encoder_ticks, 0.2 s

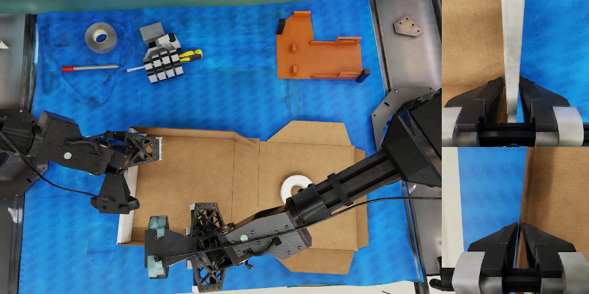R joints 25 32 -9 -8 45 30, -223 51 62, -7 39 -92, 100 0 -8, 3. L joints -12 3 42 23 48 66, 3 174 25, 29 -5 -95, 8 100 -3, 13. Camera -170 -7 771, 20 -1 -98, -6 -100 0
2338,2409,1945,1962,2563,2393,3,1909,2078,2531,2314,2593,2797,13

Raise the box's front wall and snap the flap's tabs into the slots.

2331,2418,1957,1959,2558,2382,0,1908,2043,2576,2347,2554,2772,0
